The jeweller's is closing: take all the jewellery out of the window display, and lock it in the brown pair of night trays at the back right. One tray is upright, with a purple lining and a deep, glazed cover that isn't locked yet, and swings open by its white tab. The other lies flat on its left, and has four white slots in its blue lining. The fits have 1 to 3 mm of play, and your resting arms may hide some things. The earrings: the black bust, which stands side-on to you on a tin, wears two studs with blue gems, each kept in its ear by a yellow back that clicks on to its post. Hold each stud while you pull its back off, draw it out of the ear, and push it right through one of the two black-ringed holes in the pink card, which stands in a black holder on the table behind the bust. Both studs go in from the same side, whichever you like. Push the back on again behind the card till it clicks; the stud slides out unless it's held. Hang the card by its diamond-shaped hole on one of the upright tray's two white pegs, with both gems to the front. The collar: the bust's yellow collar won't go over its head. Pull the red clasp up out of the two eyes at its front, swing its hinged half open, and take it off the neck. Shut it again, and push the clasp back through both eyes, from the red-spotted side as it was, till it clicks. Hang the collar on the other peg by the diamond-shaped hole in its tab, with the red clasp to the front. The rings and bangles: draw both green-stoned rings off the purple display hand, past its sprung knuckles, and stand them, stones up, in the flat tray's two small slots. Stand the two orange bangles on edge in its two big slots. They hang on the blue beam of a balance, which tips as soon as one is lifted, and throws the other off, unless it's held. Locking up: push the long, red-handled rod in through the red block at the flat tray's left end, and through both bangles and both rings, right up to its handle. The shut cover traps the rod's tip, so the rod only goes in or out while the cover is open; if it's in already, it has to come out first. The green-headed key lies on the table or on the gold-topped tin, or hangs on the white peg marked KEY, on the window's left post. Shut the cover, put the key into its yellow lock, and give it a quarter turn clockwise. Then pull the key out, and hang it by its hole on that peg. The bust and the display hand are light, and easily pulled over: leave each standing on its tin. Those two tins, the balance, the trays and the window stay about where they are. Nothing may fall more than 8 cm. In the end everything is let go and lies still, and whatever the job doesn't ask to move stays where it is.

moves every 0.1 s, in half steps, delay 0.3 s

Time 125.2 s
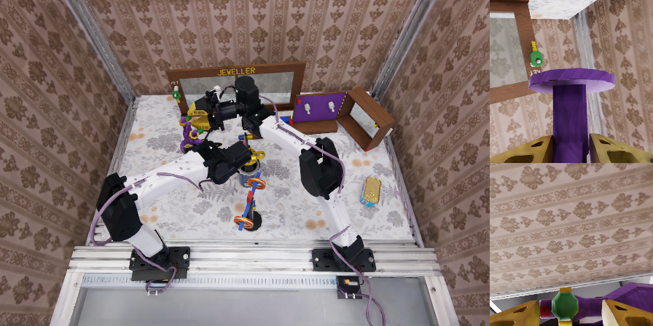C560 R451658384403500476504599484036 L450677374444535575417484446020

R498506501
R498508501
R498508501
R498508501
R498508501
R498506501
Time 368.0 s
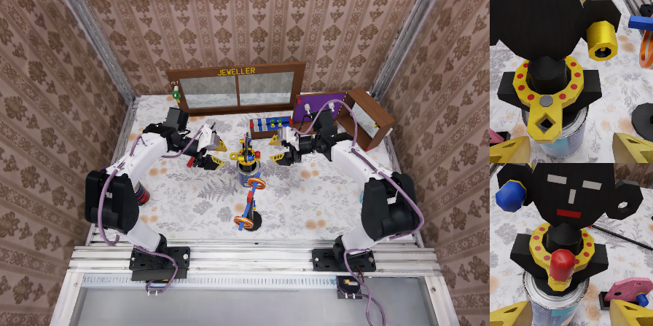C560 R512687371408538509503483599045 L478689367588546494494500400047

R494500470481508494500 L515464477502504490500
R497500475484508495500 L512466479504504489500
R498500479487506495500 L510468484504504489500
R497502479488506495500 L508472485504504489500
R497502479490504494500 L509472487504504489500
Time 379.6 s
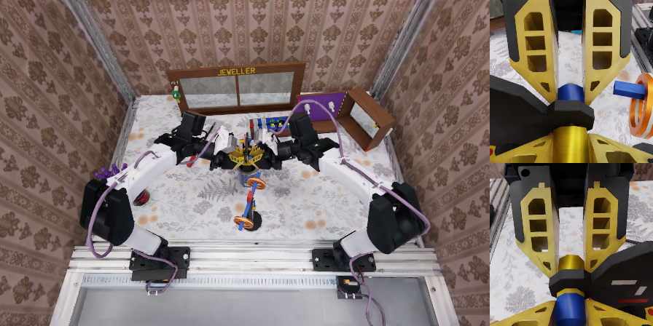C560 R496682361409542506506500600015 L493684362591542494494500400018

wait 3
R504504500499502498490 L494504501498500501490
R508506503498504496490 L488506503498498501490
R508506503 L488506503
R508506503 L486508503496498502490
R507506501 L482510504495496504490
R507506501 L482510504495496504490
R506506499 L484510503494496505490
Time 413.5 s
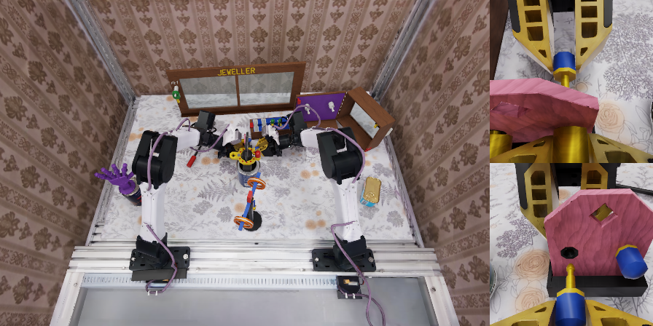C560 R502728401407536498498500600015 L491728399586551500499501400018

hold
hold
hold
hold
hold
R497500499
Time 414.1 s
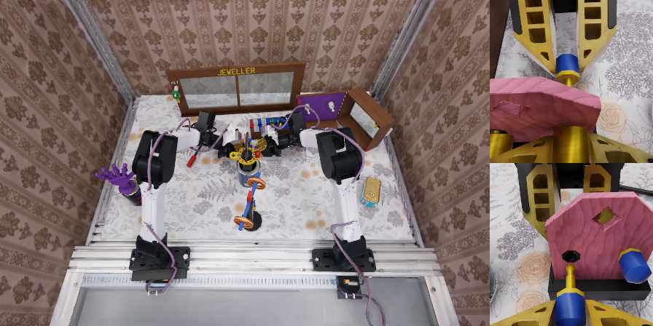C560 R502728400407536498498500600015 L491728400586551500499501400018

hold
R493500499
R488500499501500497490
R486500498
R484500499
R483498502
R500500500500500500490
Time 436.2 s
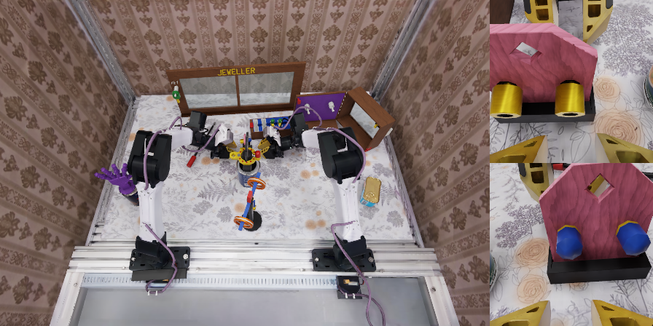C560 R504730400408538499501505600023 L483728400586550500500500400027

R491456504509494509500 L496480502
R491456504509494509500 L496480502
R491456504509494509500 L496482502
R491456504509494509500 L496488502
R491456504509494509500 L496496502
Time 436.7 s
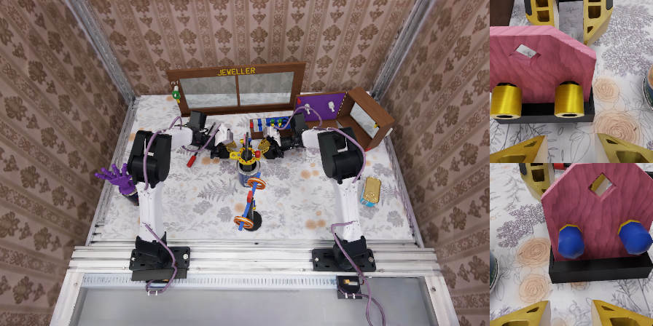C560 R505730400408538499501506600023 L483728400587550500500500400027

R493460504508496507500
R495472503506496504500
R497488499
hold
R498506496
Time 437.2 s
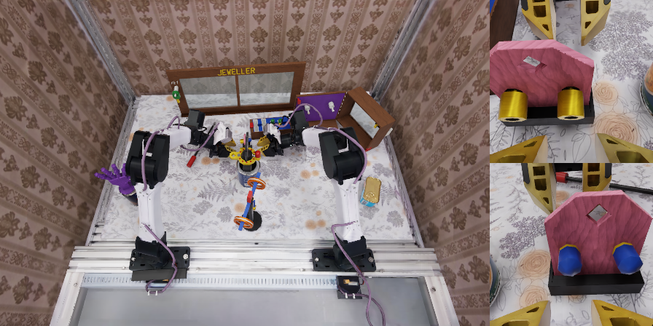C560 R504726401406535499500502600023 L483726400587549501500501400027

R499506498
R497504499
R497504499
R497504499
R499504498
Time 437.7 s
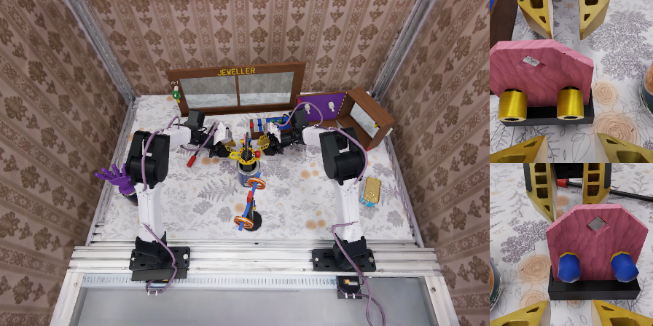C560 R504724401406535498499501600023 L483725400587549501500501400027

R499504498
R497504499
R497504499
R497490499498500501540 L495494489498502501520
R496476500499500498540 L491482478498504501520
R490454503499498494540 L478454451500508500510
R486434507500498487520 L467426429502510499500
R484452512501500479510 L463416416501512497500
R479486508498500470500 L466428412497512499500
R479524503494500465500 L471450414491512500500
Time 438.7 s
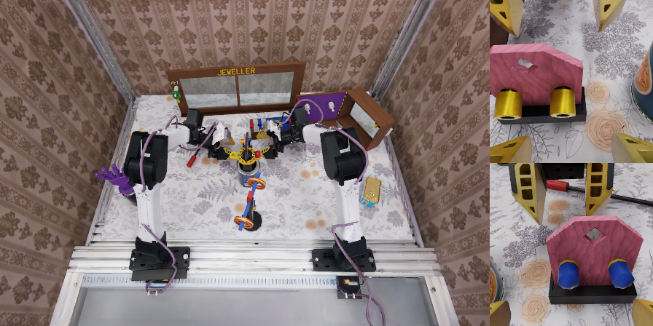C560 R503720402406535498498501600076 L481722397587550499498502400046

R487544500492502466500 L472464411487514502500
R496562500489504470500 L472462411487514502500
R500576500486504471500 L472458411489512501500
R503574501487504478500 L481454407489512501500
R500570500489502481500 L489454401489514501500
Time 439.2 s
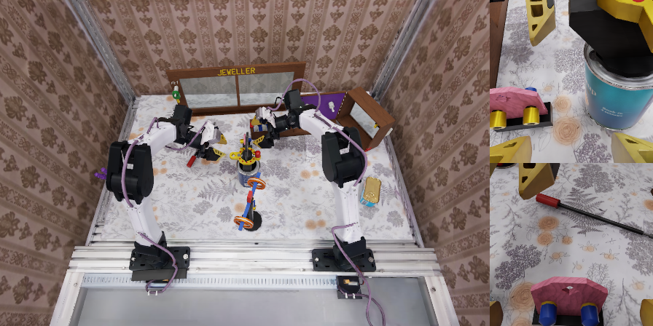C560 R499708406410544499497494600081 L475706386587549496492506400046

R500566496488502486500 L494462407487514500500
R499562498489502487500 L504466404487514500500
R497562499490502489500 L511468401485512501500
R497560499490500489500 L515470404486512503500
R497560499490500489500 L526470403487512502500
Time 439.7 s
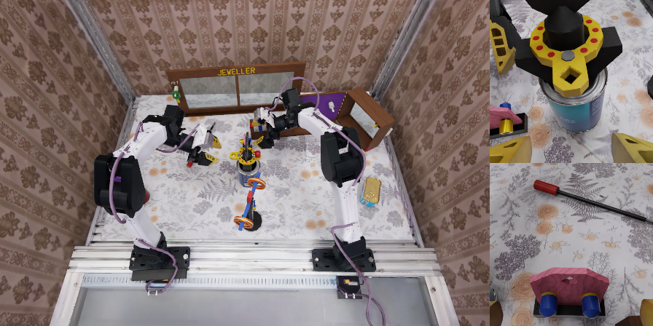C560 R500710406413550500497496600081 L472694374587549491486507401046

R497560499490502489500 L532474406486512503500
R496560497490502489500 L535482407484510503500
R496560497490502489500 L536482411482510504500
R498562496490502489500 L536484411482508504500
R498562496490502489500 L537484417483506506500
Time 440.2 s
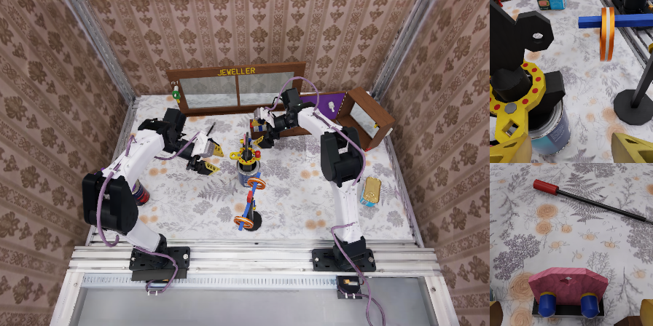C560 R500710406413550500497496600081 L476685359586549485478509403046

R498562496490502489500 L535486425486504507500
R498562496490502489500 L529490441489502505500
R498560496490502489500 L524500455492500506500
R498556496490502489500 L522506467493500508500
R498540496492500493500 L519510475495498509500
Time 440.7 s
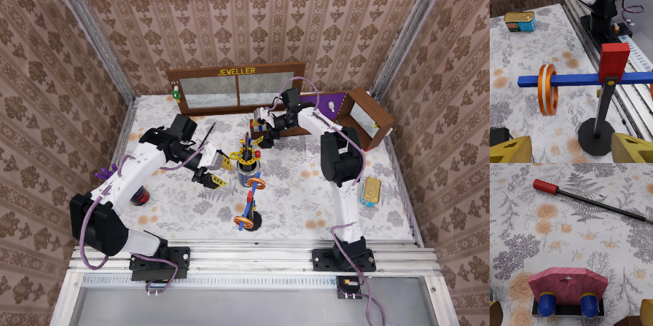C560 R500710406414550500497496600081 L483677342585547475470504405046

R501526497496500495500 L514512484497498508500
R501522497 L512512488499498507500
R501520497 L511512490501498506500
R501520497 L512514488501498506500
R501520497 L512512488501498506500
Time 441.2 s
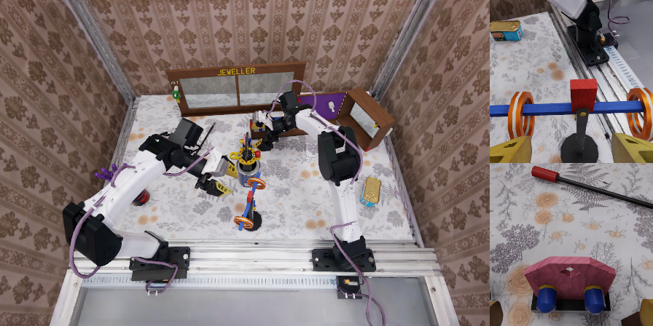C560 R499715406415553499497498600081 L487674335584547472468500405046

R501520497 L512512488503498505500
R501520497 L510514493503498505500
R501520497 L506518499503498505500
R501518497 L506520504501498506500
R501514497 L504522505501498506500
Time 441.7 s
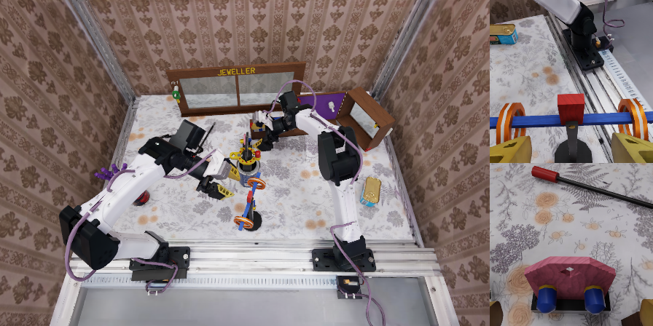C560 R499715406415553499497498600081 L488673331583547470466500406046

R499506498 L504520505501498506500
L504520505501498506500
L504520505503498505500
L504520505503498505500
L504520505503498505500
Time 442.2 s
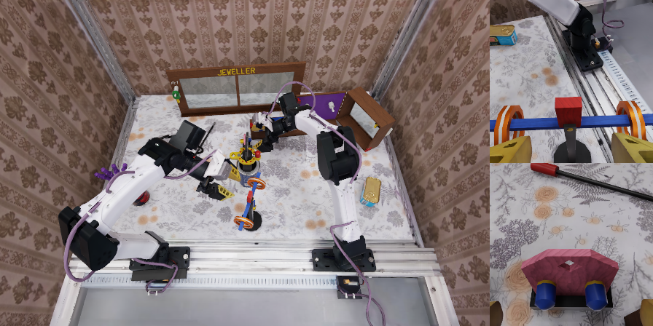C560 R499717406416554498497499600081 L488672331583547470466500406046

L504522505501498506500
L504520505501498506500
L504520505501498506500
L504518503
L504518503
L504516503
L504516503
L505516502
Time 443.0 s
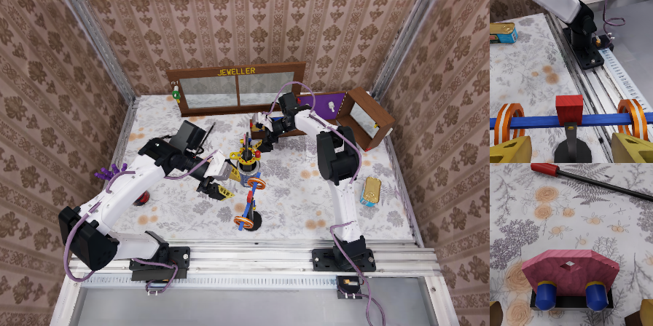C560 R499717406416554498497499600081 L488673331583548471467500406046

L504516503
L504516503
L504516503
L504516503
L504516503
L504516503
L504516503
L504514503
L504510503
L502506504
L502504504
L501504502
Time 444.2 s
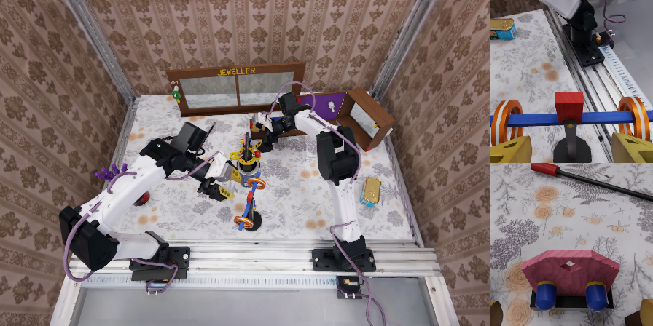C560 R499717406416554498497499600081 L489674331582549471467500406046

R496504500 L501504502
R491510500498502501500 L501504502
R486514498 L501504502
R484516499 L501504502
R484514503500504500500 L501504502
R485512510503506501500
R485512510503506501500
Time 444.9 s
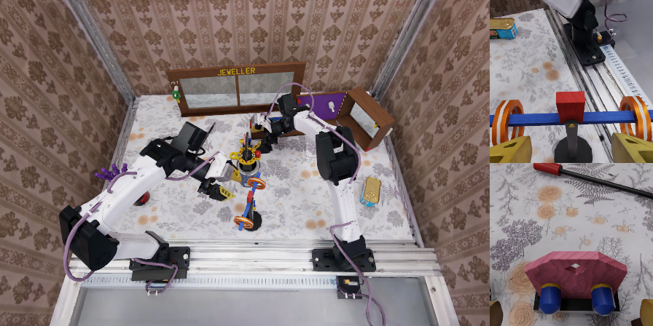C560 R498719405416554497497501600081 L489675331582550472467500406046

R486512512503506501500
R488508512504506500500
R495504512504506500500
R499502512503504501500
R499500512
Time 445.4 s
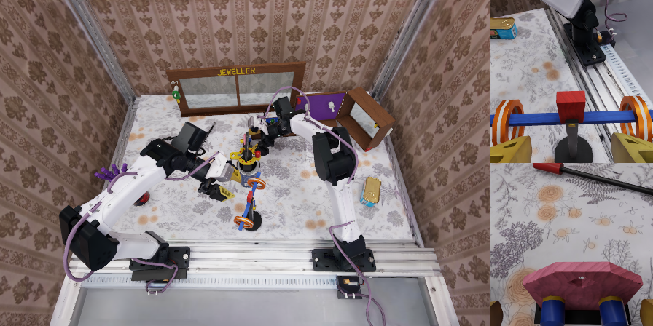C560 R495721404416554497497502600081 L489675331582550472467500405046

R499498512
R499496512505504502500
R499494512505504502500
R499494512505504502500
R499494512
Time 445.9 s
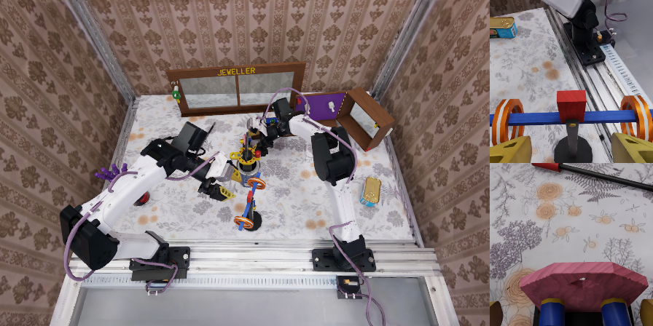C560 R494722404416555497498503600081 L489675331582550471467500405046

R501494511
R501494511
R500494509
R500494509
R500494509
R501494511
R501492511
R500492509
R500492509
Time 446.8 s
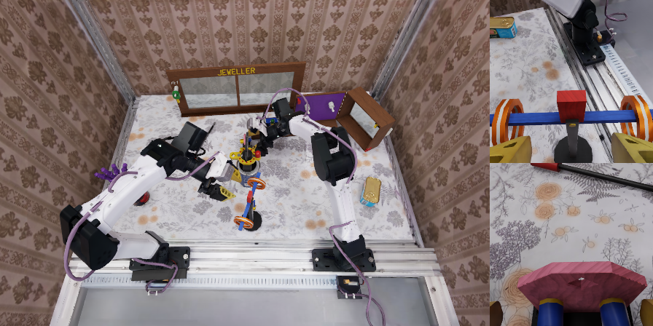C560 R494723404416555497498502600081 L489675331582550471467499405046

R500494509
R501494506
R501494506
R501494506
R499492507
R499492507
R501492506
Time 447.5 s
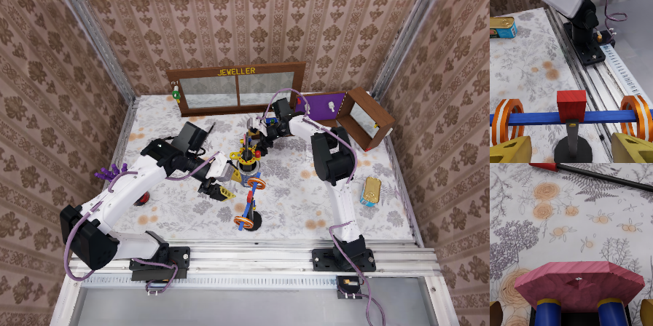C560 R494723404416555498499502600081 L489675331582550471467499405046

R501492506
R500492504
R500492504
R500492504
R500492504
R500492504
R500492504
R502492504
R501492502
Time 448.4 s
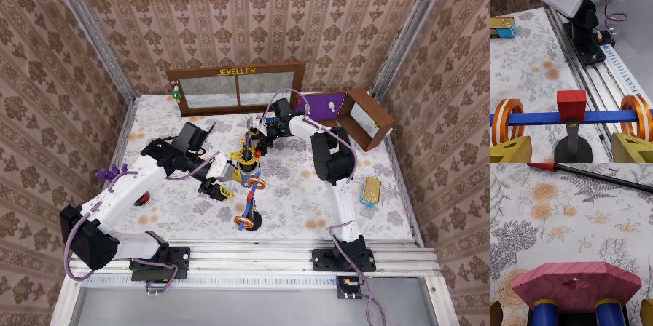C560 R494723405416554499499501600081 L489675331582550471467499405046

R501494502
R501494502
R498494501
R496496502
R489500501
R485504501
R484506499
R484510499
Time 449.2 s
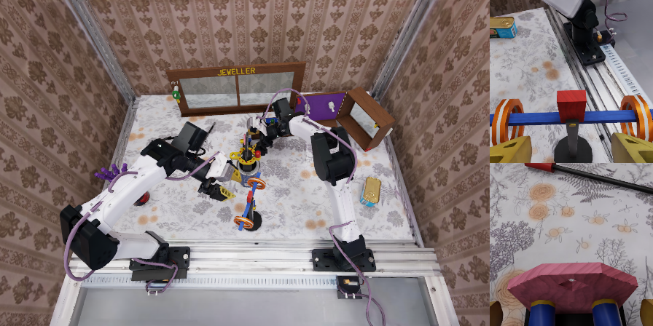C560 R494723405416554500500501600081 L489675331582550471467499405046

R485514501
R485516501
R487518500
R488522499
R494522501
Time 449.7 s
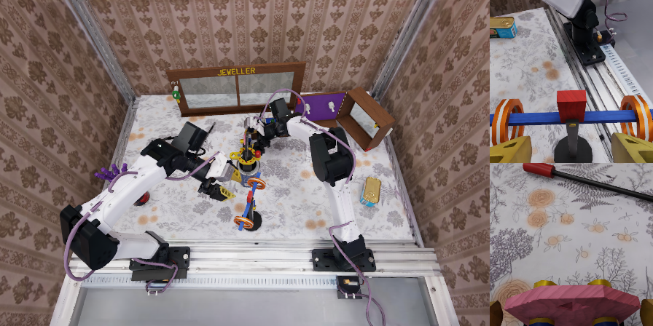C560 R491722405416554500500499600081 L489675331582550471467499405046

R496520500
R498520501
R498518501
R497518499
R497518499
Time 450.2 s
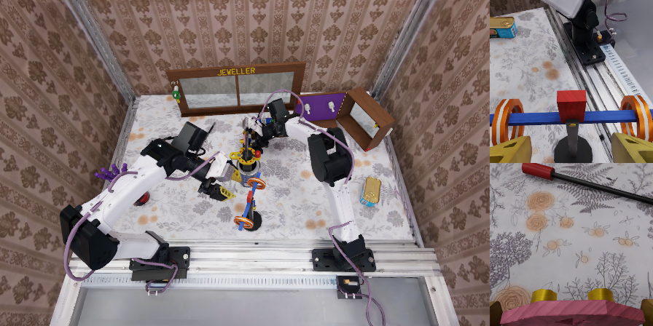C560 R490723405416554501500499600081 L489675331582550471467499405046

R497518499
R497518499
R497518499
R499514498
R500508500
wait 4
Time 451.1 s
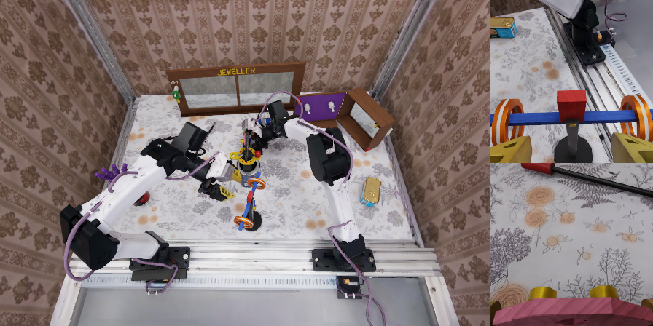C560 R490725405416554500500500600081 L489675331582550471467499405046

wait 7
R500500500500500500460
R500500500500500500460
R500498500498500501460
R500500500498500501460
R500500500498500501460
hold
hold
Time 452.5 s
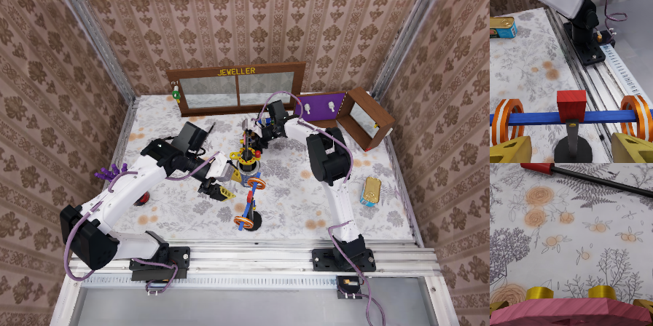C560 R490725405416554500500500600072 L489675331582550471467499405046

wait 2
R500492500
R500486500
R500472500
R502456499
R502440499
R500428500
R517422503
R533414508
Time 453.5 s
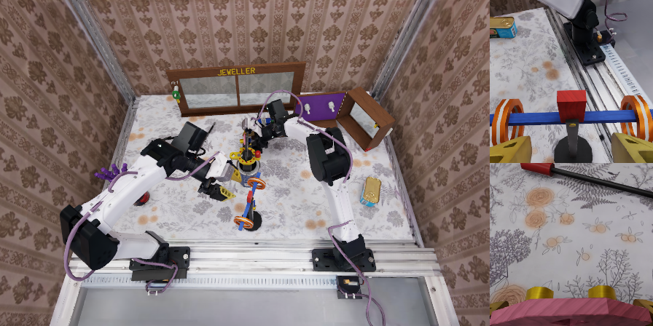C560 R490724405416555499500502600072 L489675331582550471467499405046

R553416508505506502490
R571416509509514505490
R582422504512528505490
R581422498514540506490
R570424506519548506490
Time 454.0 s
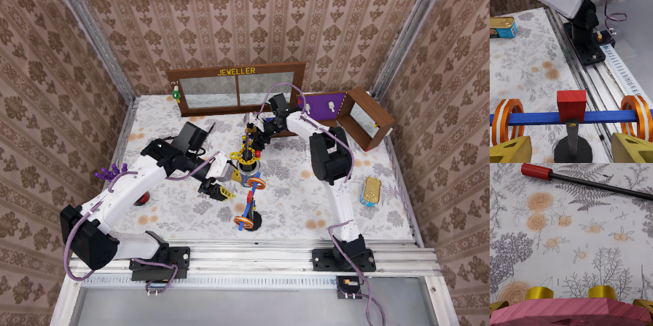C560 R494720407417556499502505600072 L489675331582550471467499405046

R562424521525552506490
R560428531528554506490
R563430534528554506490
R569430535528556506490
R571426536528558506490
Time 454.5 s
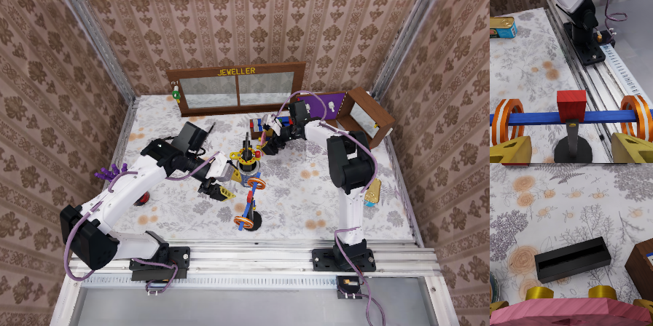C560 R509718403420558517527509596072 L489675331582550471467499405046

R573424535529560504490
R575424535529562504490
R577426534529562504490
R580426532529564504490
R584428530530564503490
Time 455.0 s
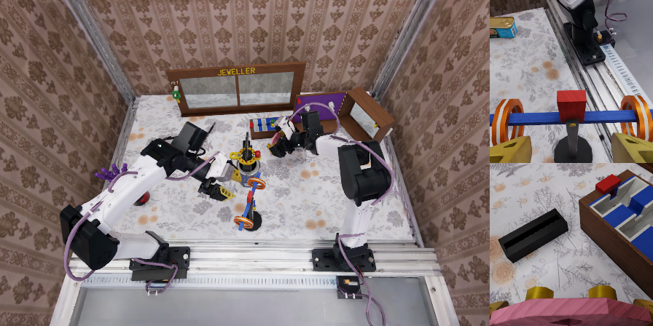C560 R521719404431559542556506582072 L489675331582550471467499405046

R586426529530564503490
R586424529530562503490
R584422530530562503490
R587422528530564503490
R592424524530566503490
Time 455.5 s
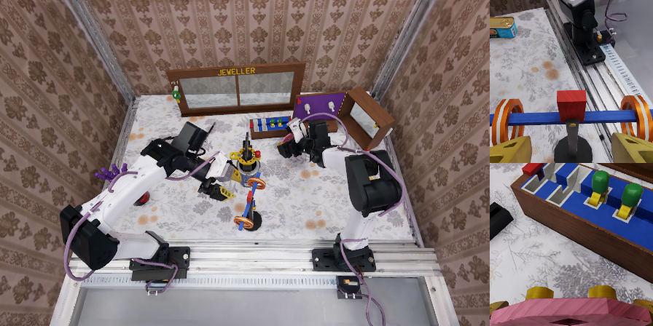C560 R533719404451559564581503559072 L489675331582550471467499405046

R595424525530566503490
R595424525530566501490
R578424537530554501490
R561424543530544501490
R543424555530530501490
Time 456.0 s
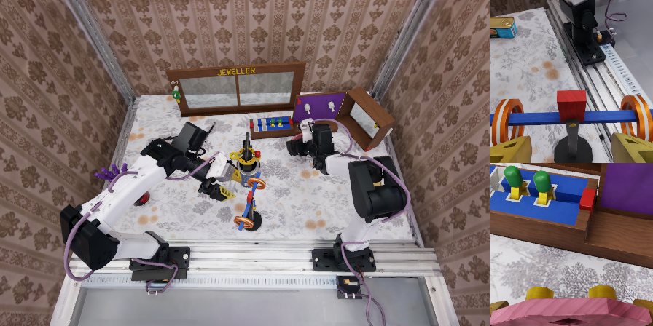C560 R547719406478558578596501526072 L489675331582550471467499405046

R530424570530522501490
R523428569527516500490
R519432557525512501490
R519434539524512499490
R519438531522510500490
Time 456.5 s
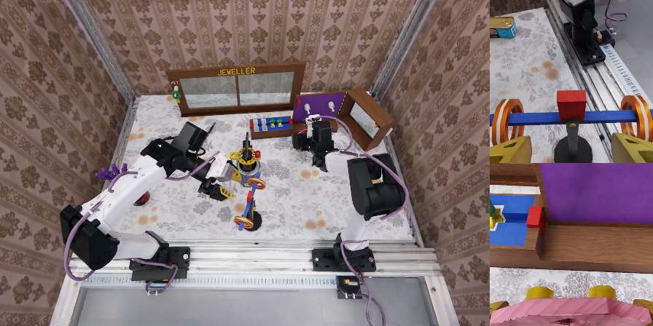C560 R552718411489557582599500513072 L489675331582550471467499405046

R519440524522510500490
R519440524522510500490
R518440522522510500490
R518440522522510500490
R518440522522510500490
R519440524521510498490
R518440522521510498490
R515442522520508499490
R512444521521506501490
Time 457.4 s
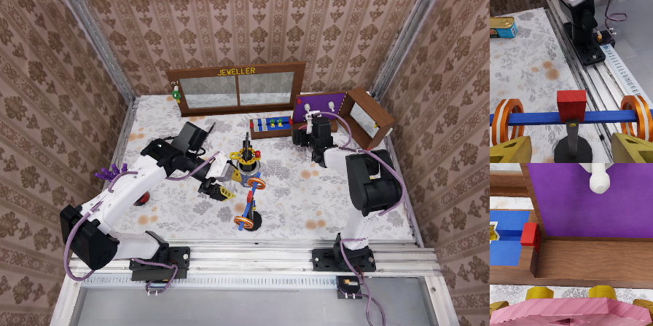C560 R553717414491555583599500511072 L489675331582550471467499405046

R512444521521506501490
R511446519521506501490
R510446520520506499490
R509448518518506500490
R511448517518506500490
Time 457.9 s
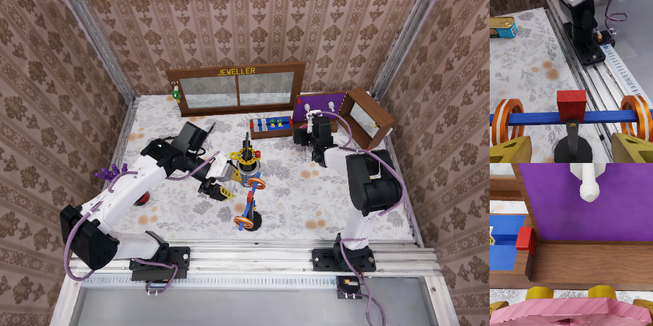C560 R553716415492555583599499510072 L489675331582550471467499405046

R509448518518506500490
R509448518518506500490
R509448518518506500490
R509448518518506500490
R509448518518506500490
R508452516518504500490
R505460511514502502490
R505468506510502502490
R504474503507502501490
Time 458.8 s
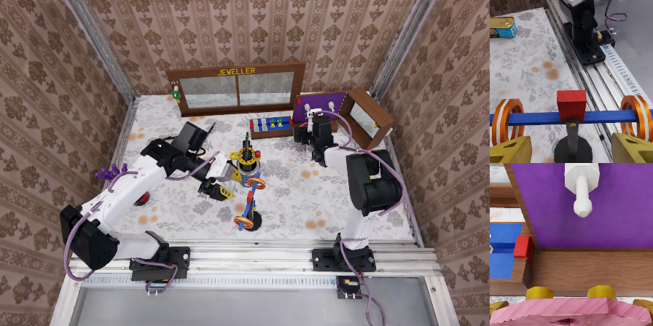C560 R554714416493552585600498509072 L489675331582550471467499405046

R503474501507502501490
R503474501507500501490
R501474502507500501490
R501476502507500501490
R501476502507500501490
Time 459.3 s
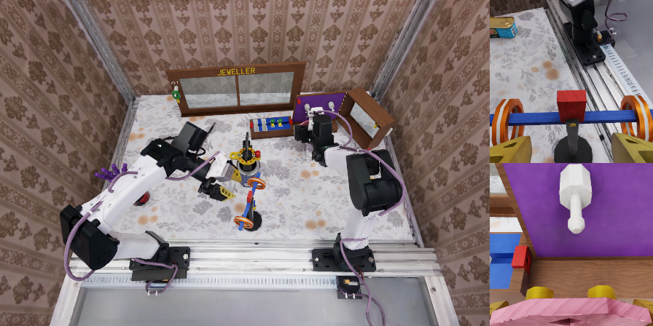C560 R554713417494550586600498508072 L489675331582550471467499405046

R501476502507500501490
R501476502
R502478499
R502480499
R502480499
R502480499
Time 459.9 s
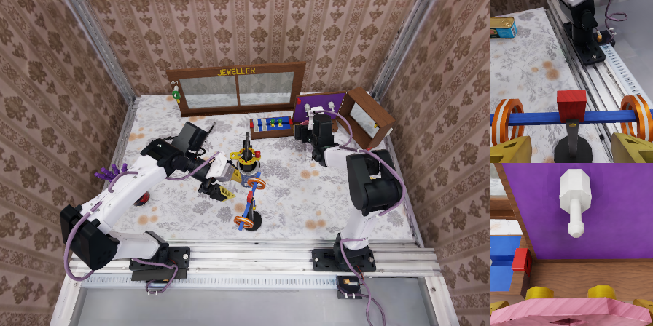C560 R554712417494549587600498508072 L489675331582550471467499405046

R502482499
R502482499
R502482499
R502482499
R502482499
R502484499
R501490497
hold
R499504498
R501506497
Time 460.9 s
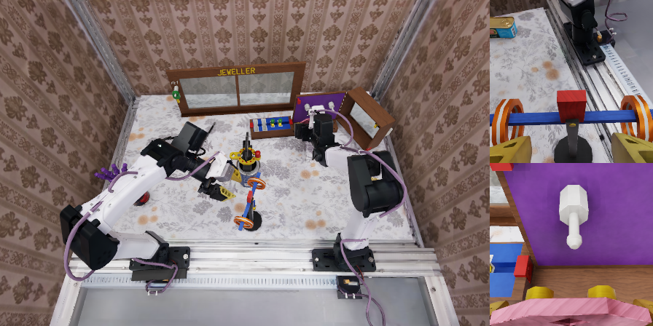C560 R555710418494547588600499507072 L489675331582550471467499405046

R501506497
R501506502
R499504507
R499504512
R499502516
R500508518
R500518513493498499490
R497530513490498498490
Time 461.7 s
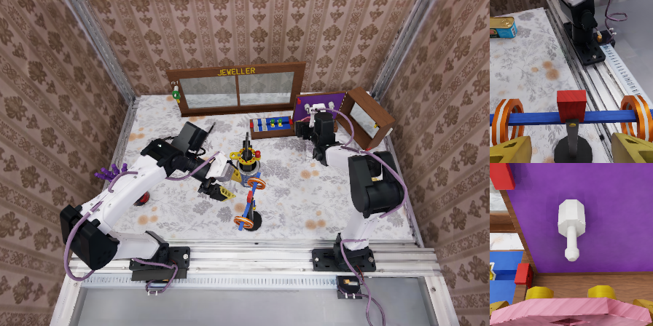C560 R555707419494545589600499507072 L489675331582550471467499405046

R496538511487498497490
R495546507486498498490
R496552502483498497490
R496556497483498497490
R496556497483498497490
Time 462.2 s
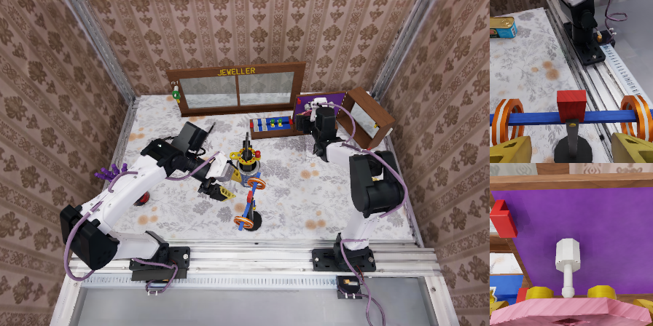C560 R555702422495540591600499506072 L489675331582550471467499405046

R496556497483498497490
R496556497483498497490
R496554497483498497490
R496556497483498497490
R496556497483498497490
R496554497483498497490
R496554497483498497490
R496554497483498497490
R496554497483498497490
R496554497483498497490
R497548495485498496490
R497532495490498498490
R496512497
R496504500
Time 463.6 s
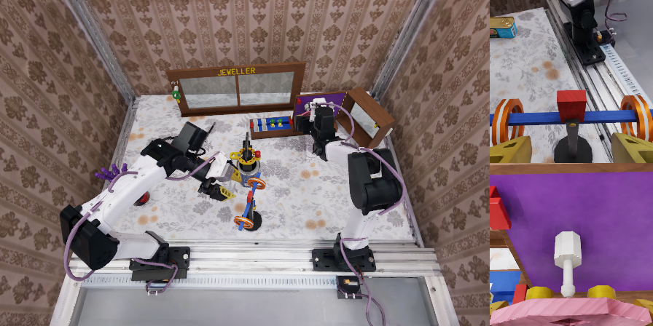C560 R555707422495546589600499506072 L489675331582550471467499405046

R496504500
R497504499
R497504499
R496504500
R496504500
R496504500
R497504499
R495504504
R495504509
R495504509
R496502506
R496500502
R496500502
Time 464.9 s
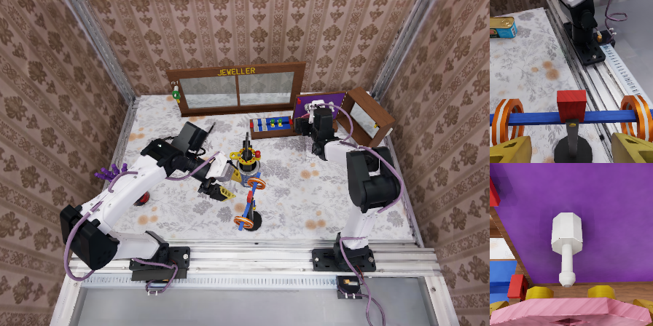C560 R555709423495547588600499506072 L489675331582550471467499405046

R496500502
hold
R496502502
R496502500
R496502500
R496502500
hold
R496502500
hold
hold
R496500506
R496498511
R496498511
R497500504
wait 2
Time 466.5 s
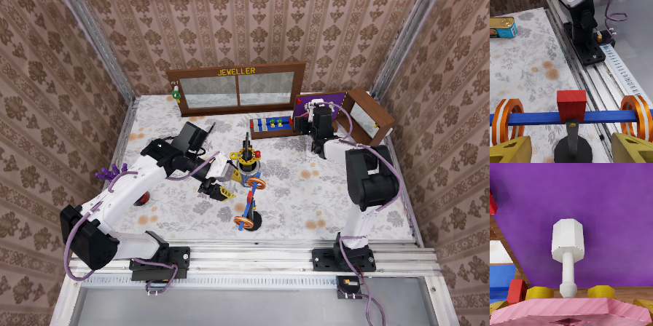C560 R555708424495547588600499506072 L489675331582550471467499405046

R498500501
R496502502
R496500506
R498500510
R500498513
R500498513
R500498513
R498496514
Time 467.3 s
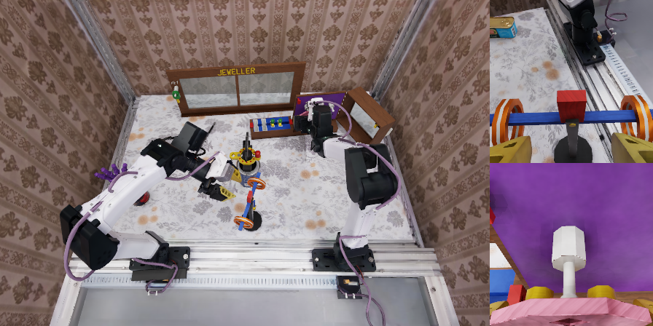C560 R555709426495547588600499506072 L489675331582550471467499405046

R498496514
R498496514
R499496512
R500496509
R500498504
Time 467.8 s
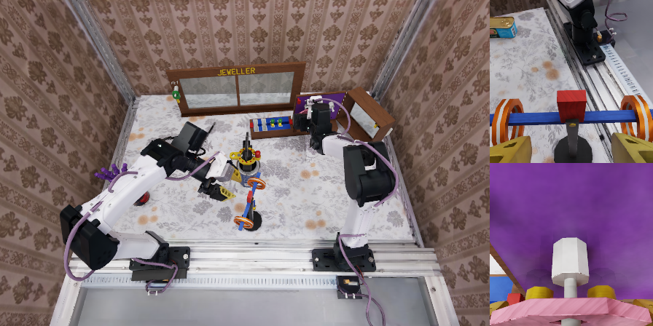C560 R554709428495547588600499506072 L489675331582550471467499405046

hold
hold
hold
R500502500498498501490
R501506497496498500490
